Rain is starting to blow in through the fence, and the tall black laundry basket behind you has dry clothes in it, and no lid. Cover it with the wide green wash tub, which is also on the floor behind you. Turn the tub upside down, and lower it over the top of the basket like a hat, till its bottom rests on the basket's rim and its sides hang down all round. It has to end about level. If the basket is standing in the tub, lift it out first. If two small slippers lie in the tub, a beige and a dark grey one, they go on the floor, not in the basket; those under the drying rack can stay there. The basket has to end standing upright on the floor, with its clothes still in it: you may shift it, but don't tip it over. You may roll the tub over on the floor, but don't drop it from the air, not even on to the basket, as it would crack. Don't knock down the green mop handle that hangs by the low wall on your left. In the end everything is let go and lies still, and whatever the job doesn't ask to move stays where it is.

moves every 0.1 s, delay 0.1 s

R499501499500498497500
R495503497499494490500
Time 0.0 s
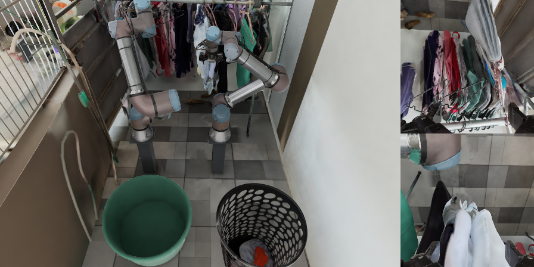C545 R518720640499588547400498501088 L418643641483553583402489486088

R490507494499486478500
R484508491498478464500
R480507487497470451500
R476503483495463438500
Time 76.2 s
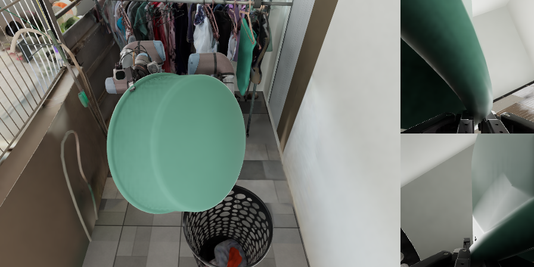C545 R505748418491471405439426528008 L438637445504484401460409513007

R522492490496496496493 L503507495497496496494
R523492490496496496493 L503508495497496496494
R524492490496496495493 L503508495497496496494
R524492490496496495493 L503509495497497496494
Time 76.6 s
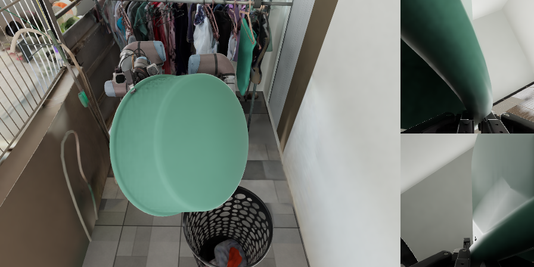C545 R509747416493469405436428528008 L438639444507481402457411514007

R524492490496496495493 L503509494497497496494
R524492489496496495493 L503509494497497495494
R523492490496496496493 L503508494497497496494
R524491490496496496493 L502509494497496495494
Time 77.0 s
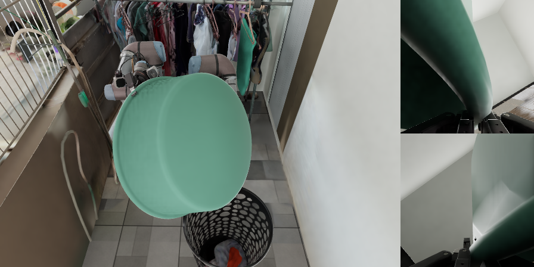C545 R515745414495466406432432528008 L439641442509478403453413515007

R524491490496496496493 L503510494497496495494
R524492490496496495493 L503511494497496495494
R525492490496497495493 L503511493497497495494
R525492490496497495493 L503512493497497495494
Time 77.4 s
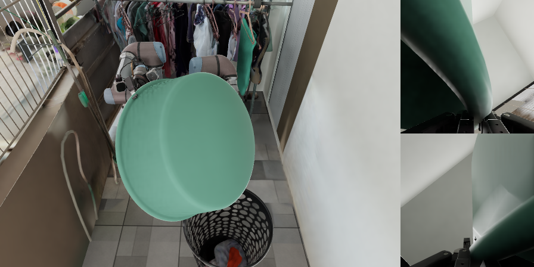C545 R520744412496464407430435528008 L440643441511476404450415516007

R525492491496497495492 L503512493497497496494
R524492491496496495493 L503512493497497496494
R523492491496496495493 L503511494497497496494
R523492491496496495493 L503512493497497495494
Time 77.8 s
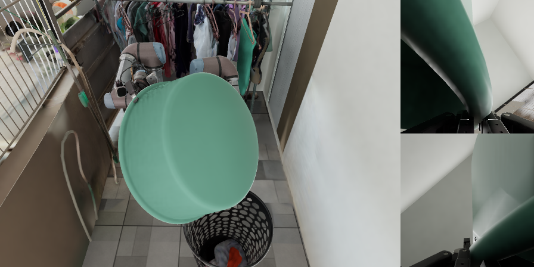C545 R525742410497462408426438528008 L440645439512473405446418517007

R523492491496497495493 L503513493497497495494
R524492491496497495493 L504513492497497495494
R524492491496497495493 L504514492497497495494
R525492491497497495493 L504514492497496495494
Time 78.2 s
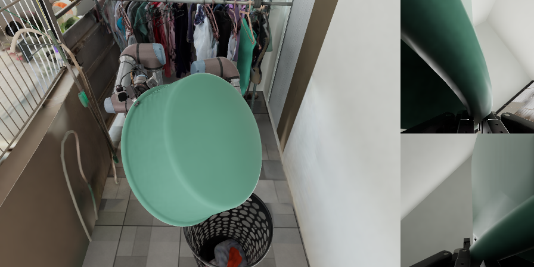C545 R530741408498459409423442527008 L441648437513470406442420518007

R525492492497497494493 L504515492497496495494
R525492492497496494493 L504515492497496495494
R523493492497497495493 L504514493497497495494
R523493492496497495493 L504515492497497495494
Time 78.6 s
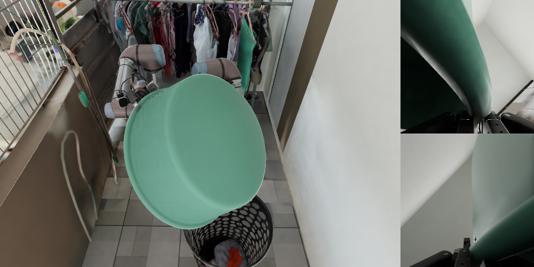C545 R536739406499457409420446527008 L442651435515467407439423518007

R523493492496497495493 L505515492497497495494
R524493492496497494493 L505516492497497495494
R524493492496497494493 L505517491498497495494
R525493492497497494493 L505518491498497495494
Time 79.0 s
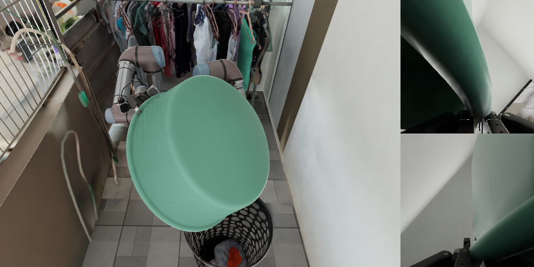C545 R541738404499455411418450526008 L443655433515464408435426518007

R525493492497497494493 L506518491498497494494
R525493492497496494493 L506518491497497494494
R524493493497497494493 L505517492497497494494
R523493493496497494493 L505518491497497494494
